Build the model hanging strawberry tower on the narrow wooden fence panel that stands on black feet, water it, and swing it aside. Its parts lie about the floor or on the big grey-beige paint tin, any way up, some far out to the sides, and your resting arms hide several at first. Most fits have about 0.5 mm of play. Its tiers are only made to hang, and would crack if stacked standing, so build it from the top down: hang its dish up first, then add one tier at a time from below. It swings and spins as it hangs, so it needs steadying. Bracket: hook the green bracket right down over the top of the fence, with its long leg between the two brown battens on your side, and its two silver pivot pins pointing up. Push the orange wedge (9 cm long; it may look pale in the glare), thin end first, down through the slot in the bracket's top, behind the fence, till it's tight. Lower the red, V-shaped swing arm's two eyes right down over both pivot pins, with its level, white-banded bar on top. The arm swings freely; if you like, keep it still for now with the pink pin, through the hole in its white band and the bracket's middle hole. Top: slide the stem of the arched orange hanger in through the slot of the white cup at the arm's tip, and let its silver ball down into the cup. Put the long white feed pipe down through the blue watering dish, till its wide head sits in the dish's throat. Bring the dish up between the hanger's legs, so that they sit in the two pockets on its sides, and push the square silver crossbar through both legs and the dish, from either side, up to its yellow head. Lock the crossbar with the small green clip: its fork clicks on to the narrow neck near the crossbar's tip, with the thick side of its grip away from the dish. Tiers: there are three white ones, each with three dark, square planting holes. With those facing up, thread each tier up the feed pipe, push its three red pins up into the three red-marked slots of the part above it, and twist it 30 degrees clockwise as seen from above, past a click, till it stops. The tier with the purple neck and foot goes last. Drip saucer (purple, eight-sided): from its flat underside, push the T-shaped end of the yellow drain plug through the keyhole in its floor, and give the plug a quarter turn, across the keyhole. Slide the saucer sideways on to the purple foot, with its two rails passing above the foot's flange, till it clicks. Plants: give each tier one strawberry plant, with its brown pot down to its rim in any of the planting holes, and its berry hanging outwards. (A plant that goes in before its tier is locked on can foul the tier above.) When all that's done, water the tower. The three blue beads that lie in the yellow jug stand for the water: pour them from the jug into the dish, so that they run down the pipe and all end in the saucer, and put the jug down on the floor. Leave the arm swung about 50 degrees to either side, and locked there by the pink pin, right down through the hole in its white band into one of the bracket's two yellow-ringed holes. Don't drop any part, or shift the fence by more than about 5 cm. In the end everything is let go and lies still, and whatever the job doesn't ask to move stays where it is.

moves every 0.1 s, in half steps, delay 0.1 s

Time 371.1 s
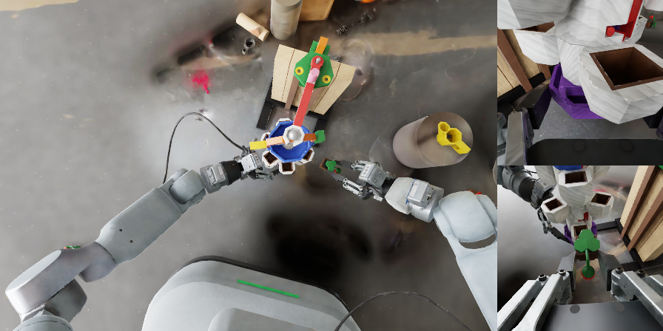C586 R542690261430561536546501589028e618613152 L516715274587535536538501407083e403631196

R483510504500496498490
R483512504
R479508505500496498490
R484508502
R486508503500496498490
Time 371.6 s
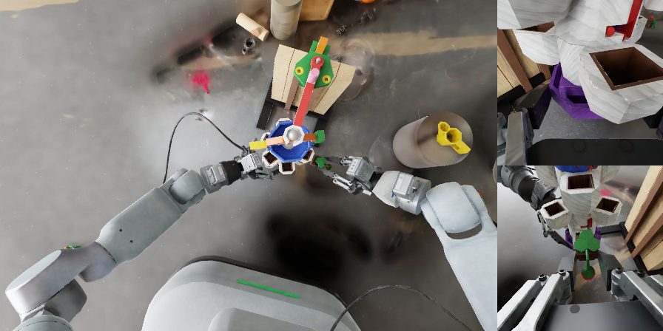C586 R537692263430562534543500590028e616616156 L516715274587535536538501407083e403631196

R486510502
R486508503500496498490
R486508502
R492506502
R497506497
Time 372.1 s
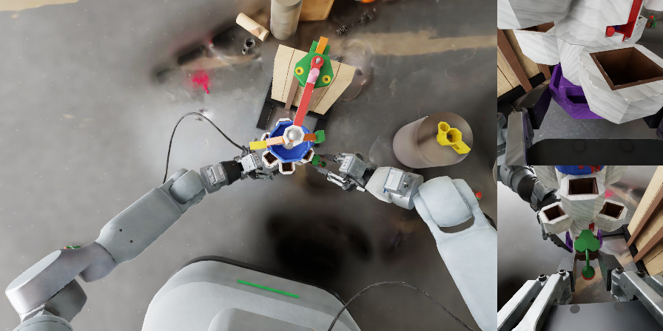C586 R533693264429563532541499591028e614618159 L516715274587535536538501407083e403631196

R501504498
R500504498
R500504498
R499504496
R501504496
R501504496
R499504496
R499504496
R501504496
R501504496
R499504496
R499504496
R488506501
R477508506
R469508508500500498490
R473508507
